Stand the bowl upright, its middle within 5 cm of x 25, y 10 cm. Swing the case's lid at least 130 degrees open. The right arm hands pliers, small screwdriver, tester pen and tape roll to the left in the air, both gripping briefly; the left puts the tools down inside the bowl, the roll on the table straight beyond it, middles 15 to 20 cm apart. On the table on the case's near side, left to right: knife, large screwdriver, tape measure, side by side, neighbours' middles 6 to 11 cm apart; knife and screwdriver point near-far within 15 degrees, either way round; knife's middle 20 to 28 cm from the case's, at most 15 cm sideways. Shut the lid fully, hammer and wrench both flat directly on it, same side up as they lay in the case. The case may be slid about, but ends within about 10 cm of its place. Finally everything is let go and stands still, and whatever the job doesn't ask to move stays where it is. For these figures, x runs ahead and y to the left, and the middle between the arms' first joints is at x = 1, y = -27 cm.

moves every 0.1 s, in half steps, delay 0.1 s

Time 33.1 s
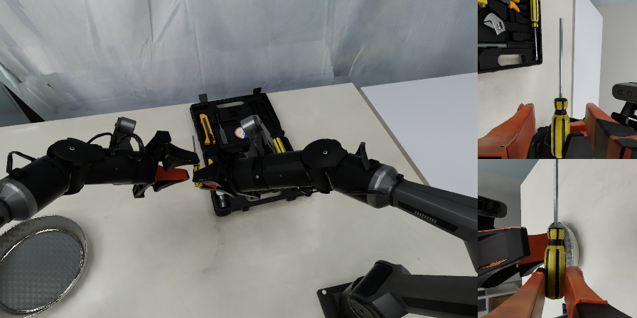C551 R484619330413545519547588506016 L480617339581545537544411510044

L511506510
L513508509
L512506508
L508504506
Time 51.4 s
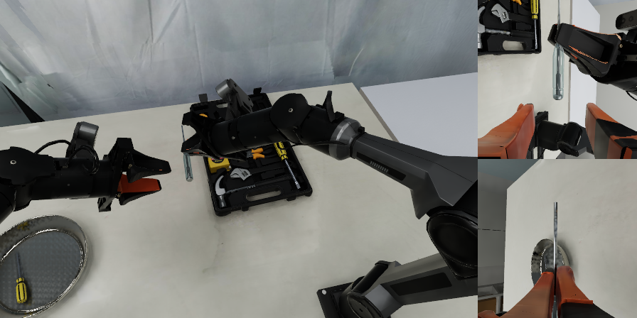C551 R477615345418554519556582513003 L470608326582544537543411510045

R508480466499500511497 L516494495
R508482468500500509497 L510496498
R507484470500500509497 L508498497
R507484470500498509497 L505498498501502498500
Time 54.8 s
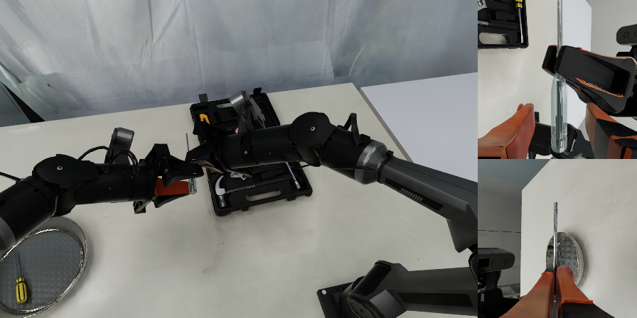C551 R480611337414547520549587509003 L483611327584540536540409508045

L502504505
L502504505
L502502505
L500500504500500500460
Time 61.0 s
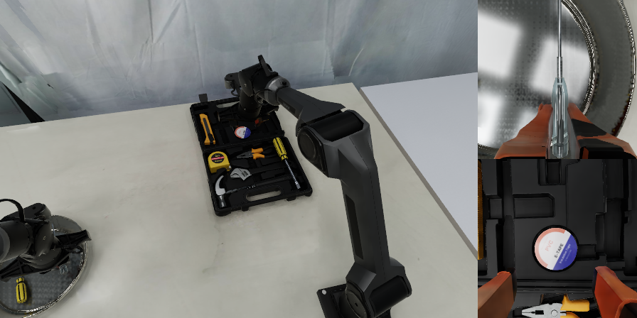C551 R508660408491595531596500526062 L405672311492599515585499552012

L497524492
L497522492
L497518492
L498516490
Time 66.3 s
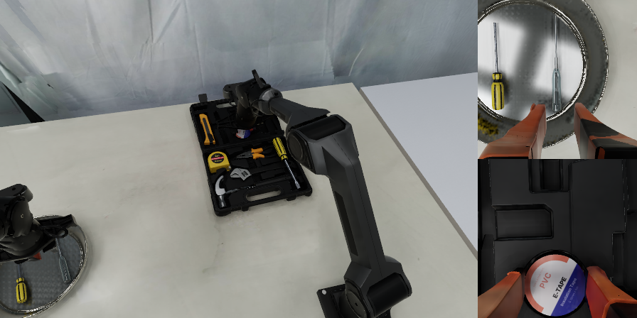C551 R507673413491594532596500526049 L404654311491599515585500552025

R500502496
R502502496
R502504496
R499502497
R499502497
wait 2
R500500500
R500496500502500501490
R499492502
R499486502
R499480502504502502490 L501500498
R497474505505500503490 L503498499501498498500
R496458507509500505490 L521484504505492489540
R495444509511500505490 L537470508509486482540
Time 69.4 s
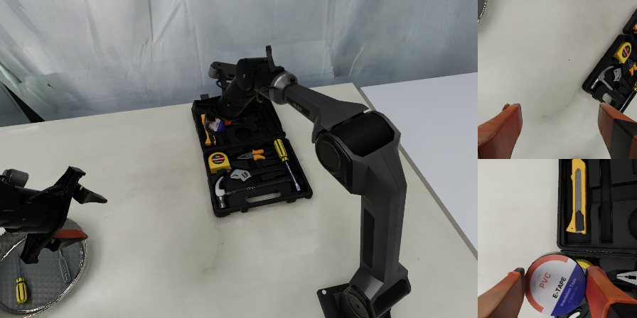C551 R488641389459587527590535525049 L435628317538583541544445571067

R457434457510492523490 L537470503505494478500
R459430452510492525490 L539468502504494475500
R458424442509492527490 L546462503506492471500
R466432458511492522490 L537468503506494476500
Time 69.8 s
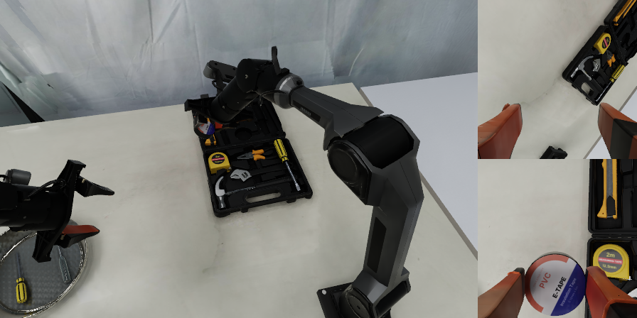C551 R482635381449582524586546524049 L441624318547576545534438571067

R466432453510492523490 L537468503506494476500
R467432447510492525490 L537464503507494474500
R467426438508492529490 L540460505507492470500
R472434454510494523490 L531468505506494476500
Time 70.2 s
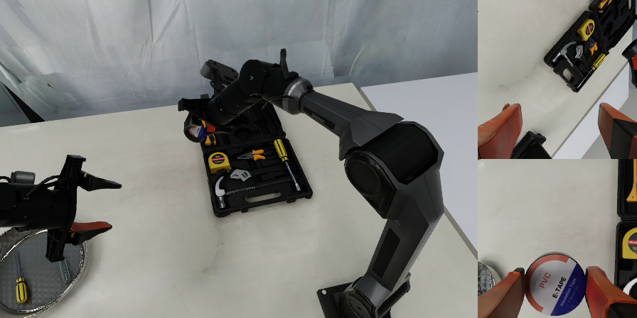C551 R478628371440577522579556524049 L447619318556568548522432570067

R475434451510494523490 L531468505506494476500
R478434446508496524490 L532466503506494476500
R477428434506496528490 L536462500506494471500
R482436452508496524490 L529472501503494477500
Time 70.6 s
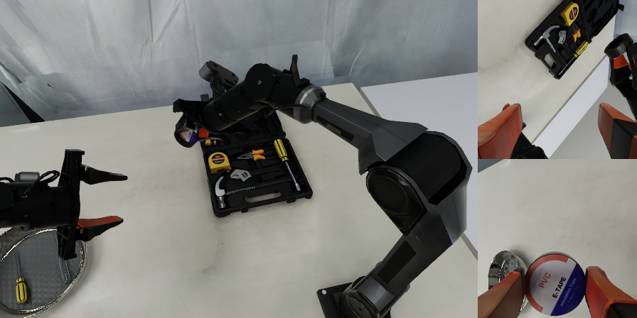C551 R476621362431570519572565522049 L452613318563559551510428569067

R484436449508496524490 L527472500504496475500
R487436442507498526490 L529470497503496472500
R490430432505498530490 L531466496502496470500
R491440448507498526490 L524474497503496477500
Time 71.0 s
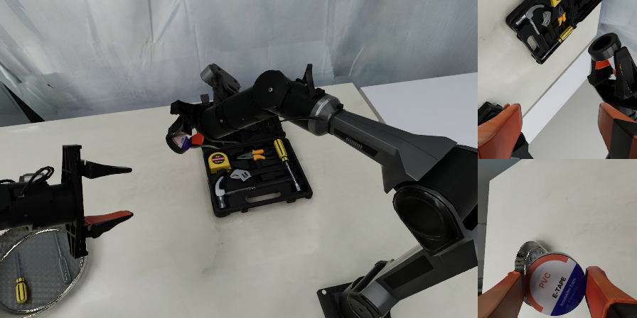C551 R474614351423562517564574519049 L457608317569548554498426568067

R495440448507498526490 L524474497501496476500
R501440442504500527490 L525472495502496474500
R504436430502500530490 L527468491502498470500
R501444449505500525490 L522476493501498476500
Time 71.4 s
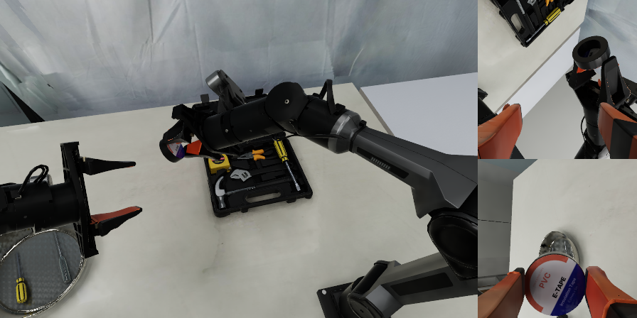C551 R474608341416552514554583515049 L461603317575537555487426566067

R507448447502500526490 L520474492501498476500
R512450446502502526490 L518474491502500474500
R516450443501502528490 L519472489502500474500
R513454453503502524490 L516478490500500478500
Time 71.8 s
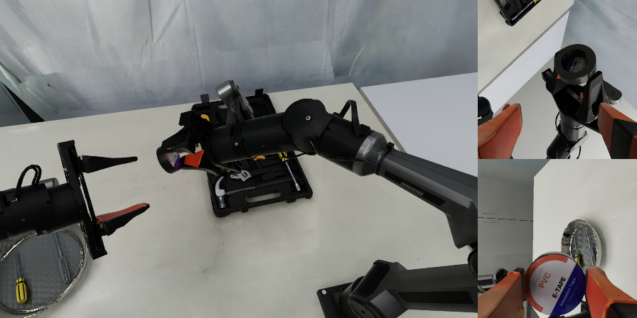C551 R475602331410542512543590509049 L464598315579526556476428566067

R512460463503502520490 L513484493499500484500
R513466471504502518490 L509490496501500489500
R513468475506502514490 L505494498500498491500
R513472480507502513490 L505498498501498494500
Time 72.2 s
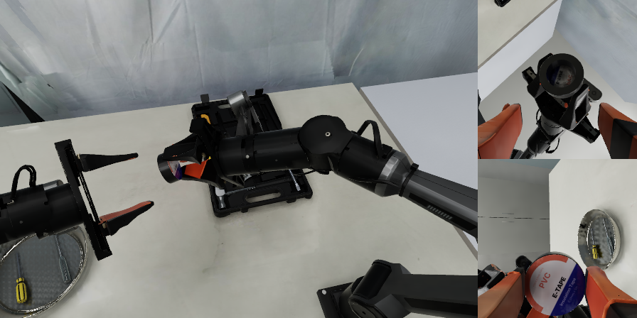C551 R477599324407534511534594504049 L466595314581518556470431566067

R511474483508502511490 L503500499
R509476487508502511490 L503500499500500496500
R507476486508502511490 L503500499
R507476490509502509490
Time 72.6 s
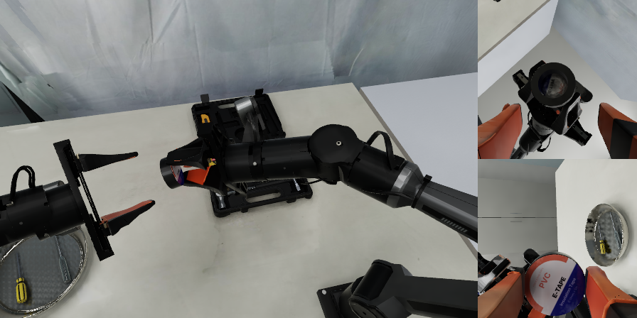C551 R479597321405530511530595501049 L467594314581516556468431565067

R506478492510502507490
R505478494510502507490 L502504501
R505480496511502505490 L502504501
R503482499511502505490 L501504498
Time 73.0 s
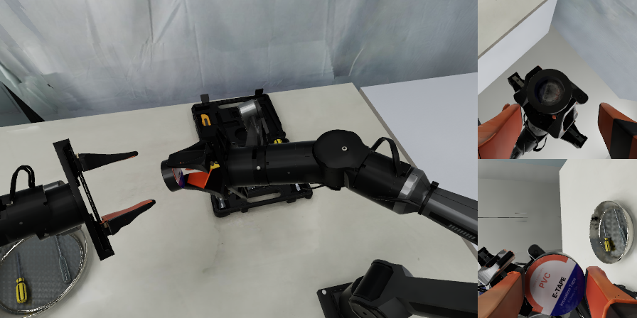C551 R479596319404527511528596500049 L467593314581515556468432565067

R504482502512502504490
R503484504512502504490
R503484504512502504490
R504484502512502504490
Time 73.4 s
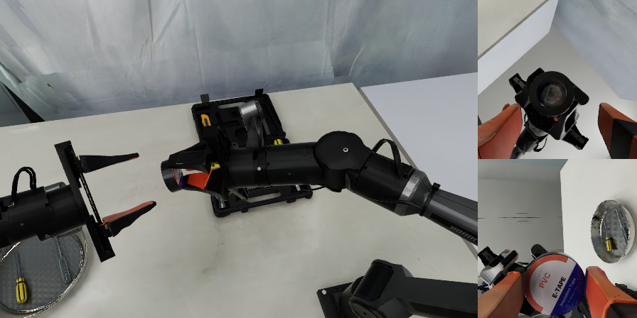C551 R480596319404527511527596500049 L467594313581515556468432566067

R502486501510502503490
R500492500506500501490
R499496502
hold
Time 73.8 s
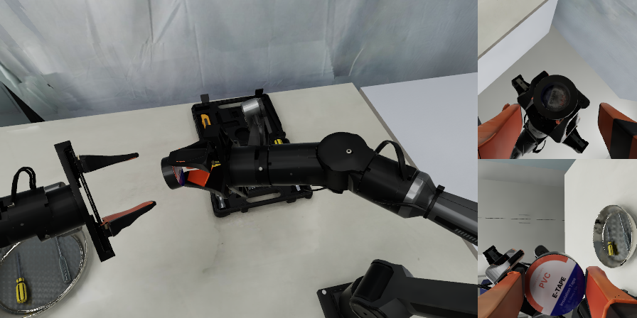C551 R480595319404525513526597503049 L467594313581515556468432565067

hold
L511504505
L522506509
L528508515
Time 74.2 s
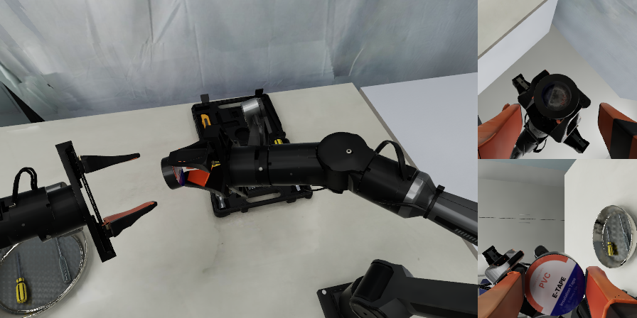C551 R480595319404525513526597504049 L468594313582515556468431565067

L528510519
L526512520
L521510520
L514508516
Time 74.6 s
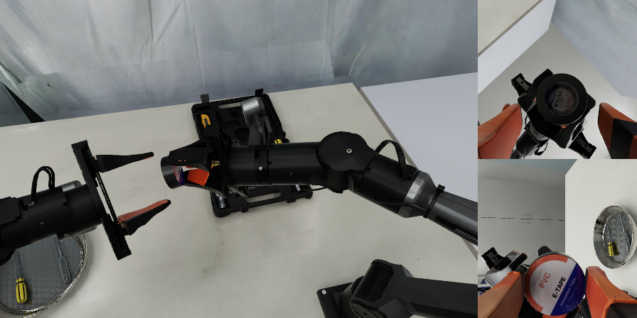C551 R480594319404525513525597504049 L473594314582514556468431564067

L512506515
L514504516
L515502514
L513500514
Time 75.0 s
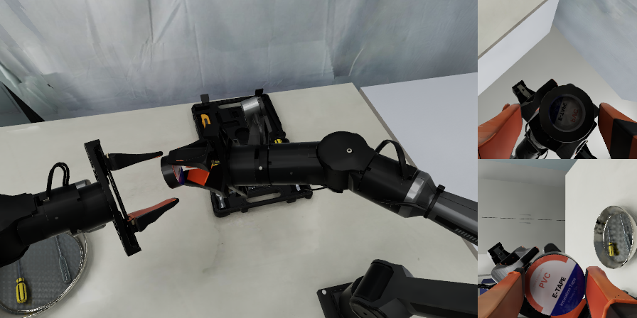C551 R480594319404525513525597504049 L475596317581515556468432565067

L510498512
L506498510
L504498509
L503498508
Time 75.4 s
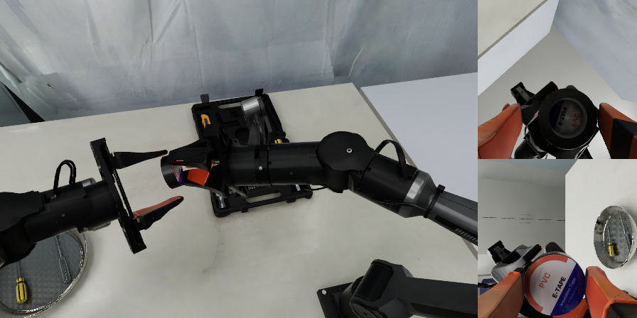C551 R480594319404525513525597504049 L476597317581515556468432565067

L504498506
L504498506
L502498505
hold
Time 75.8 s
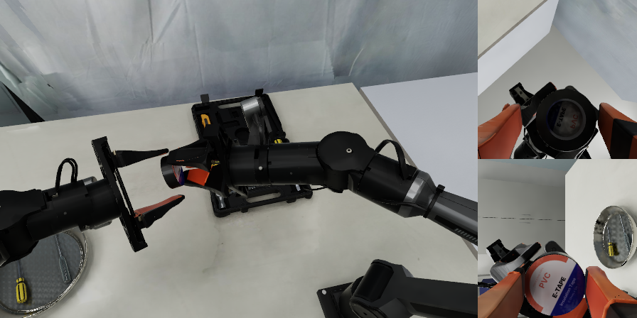C551 R480594319404525513526597504049 L477597318581515556468431565067

L499500502498500499460
L499500502498498499460
L500500500498500499460
L501502498498500499460
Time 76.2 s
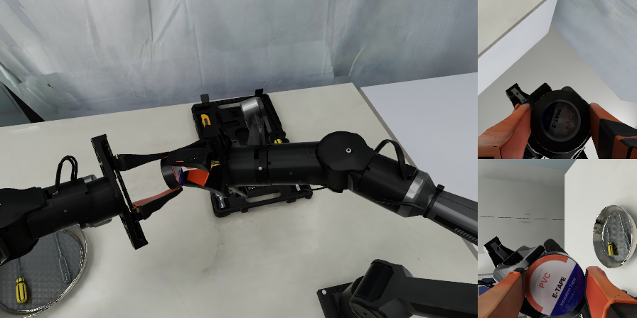C551 R480594319404525513526597504049 L477596319581515557467431565050

L501502498498500499460
L501502498498500499460
hold
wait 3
R501498498500500500526
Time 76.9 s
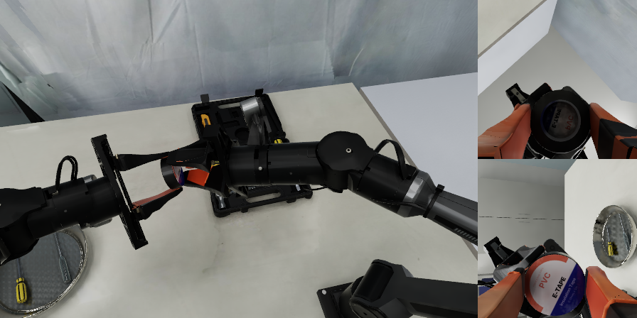C551 R480594319404525513526597504049 L477596319581515557467431565050

R501498498500500500526 L501502498
R503496499500500500522
R506496496
R525494499 L489498495
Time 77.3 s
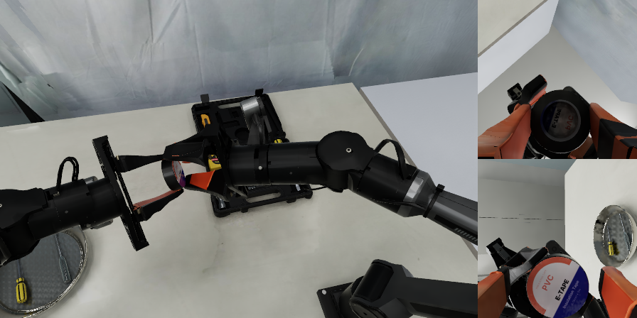C551 R480594319404525513526597504073 L477597318581515556467432566050

R543490500504500497500 L479498489
R527498523507498486460 L464502491503498508490
R502510544511494474460 L455508495504498518490
R480522564515494467472 L456520511504498527490
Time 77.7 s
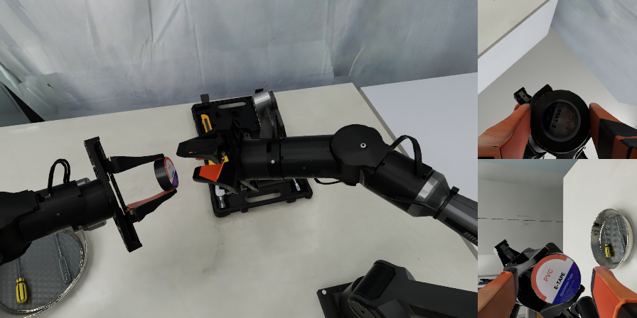C551 R484592321405527514528596506050 L473597318580516558467432565050

R471534573513494466491 L462528526504496531490
R468542576511496465500 L466528536507496535490
R472544576510496467500 L466530541505496534490
R475544575512498468500 L462530543505494534490
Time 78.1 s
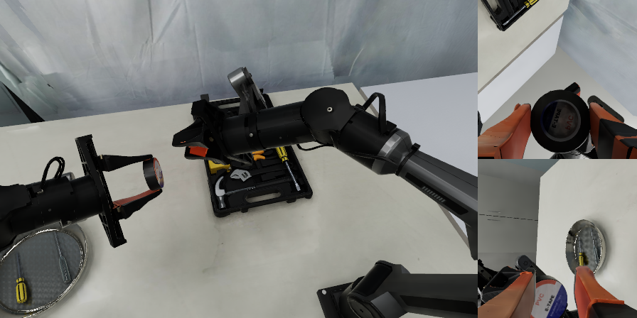C551 R479597333411543513545588514032 L467601322575528560476427564050

R477548576511498470500 L460532542505494534490
R485536555507498477500 L470522532504496527490
R488538554507498479500 L467522533504496527490
R489542562507500477500 L461524536505496530490
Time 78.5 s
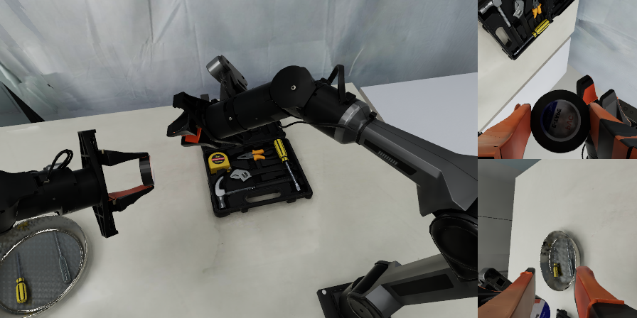C551 R475603344418555514557580520032 L462606327569539561487423563050

R488550572509500473500 L454528542505496534490
R493542557507500479500 L463520533504496527490
R496542556507500479500 L461520532506498528490
R496546561507500477500 L456524533505498530490
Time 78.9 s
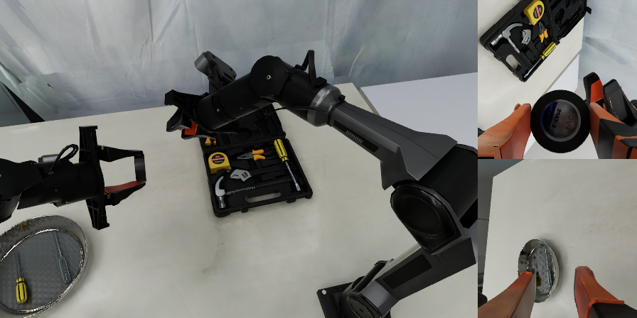C551 R473610354425564516566571523032 L457611332562548562497422563050

R495552571509502473500 L449528539505498534490
R498544555507502479500 L458520530506498528490
R503544555507502479500 L456522529505498530490
R503548560507502479500 L450524531504500531490
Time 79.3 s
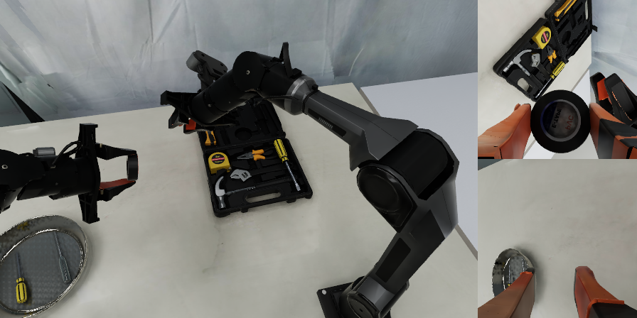C551 R471617363434572518574562526032 L451615336555556562508422563050

R502554571508502475500 L443528536504500536490
R506544555507502481500 L453520530503500529490
R508546554508502480500 L451522529503502529490
R508548558508502480500 L447524529504502531490
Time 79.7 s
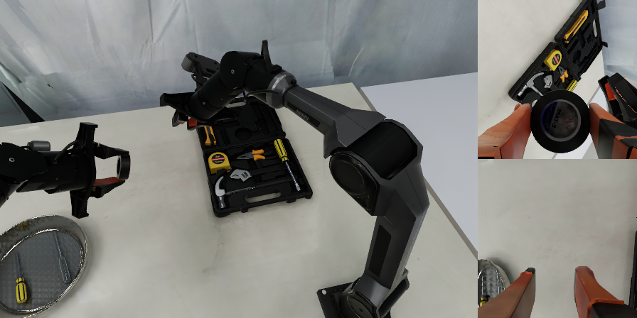C551 R471625373442579521581552528032 L445620340547563562519425563050

R507556569510502476500 L439530532502502535490
R511546553506502480500 L451520526503502529490
R514548552506504480500 L449520525503504529490
R515550557508504480500 L444524525502506530490
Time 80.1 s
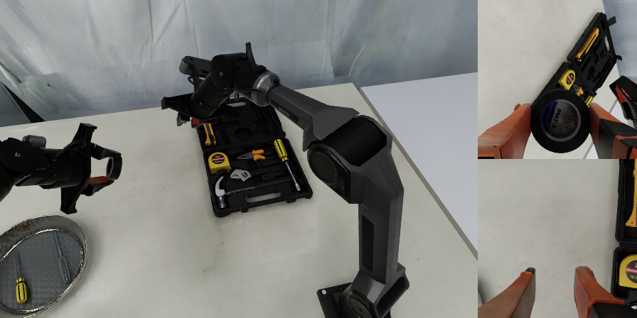C551 R472633382451584525586541530032 L438625343538570560530429563050

R515556566510504476500 L436530528502506535490
R516544553508504480500 L447522524503504529490
R519546550508504480500 L445522524503504529490
R522550554508504480500 L441524523502506530490
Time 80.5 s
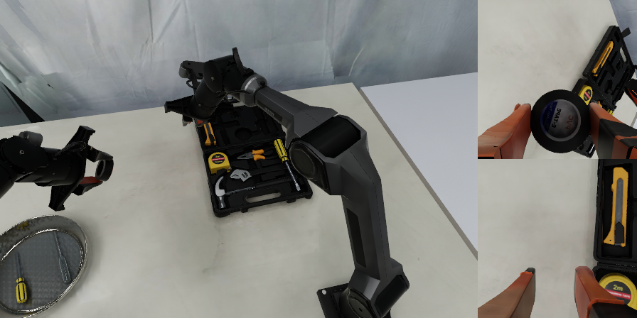C551 R473642391461587529590530531032 L430630346530575558542435563050

R523556564510504476500 L434528524501508534490
R521546551507504481500 L446520522501508528490
R525548549508504480500 L444522521500508527490
R527550552509504478500 L440524521501508530490
